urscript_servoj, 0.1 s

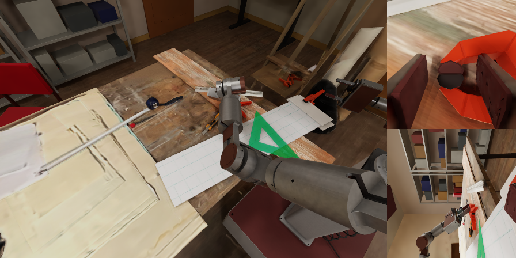R joints 57 -87 -70 -96 131 44 -36, 317 -402 130, 96 29 0, 0 0 -100, 84. L joints -130 -98 146 -52 -44 46 25, 656 -7 37, 27 -58 -77, -91 -43 0, 36. Camera 222 595 725, 46 -39 -79, -64 -76 0
servoj([0.9987, -1.5196, -1.2188, -1.6713, 2.2943, 0.7741, -0.6226]) # right
rq_move(0) # right
servoj([-2.2749, -1.7074, 2.5422, -0.9067, -0.7692, 0.8059, 0.4308]) # left
rq_move(145) # left

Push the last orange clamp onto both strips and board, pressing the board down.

servoj([-2.2749, -1.7075, 2.5423, -0.9067, -0.7668, 0.8058, 0.4308]) # left
rq_move(142) # left
